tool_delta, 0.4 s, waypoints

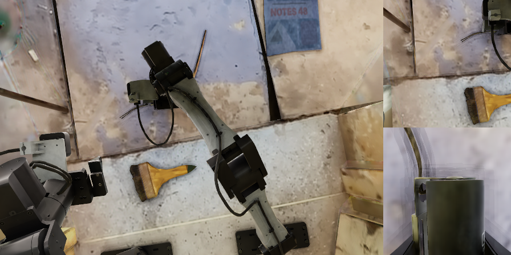R -100 944 188, -30 95 -3, -14 -1 99, 44. L -236 643 -7, -6 87 49, 99 0 13, 98. Camera 963, -1 99 10, 100 1 0

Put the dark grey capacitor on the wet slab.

R505489509504503498456 L500500500
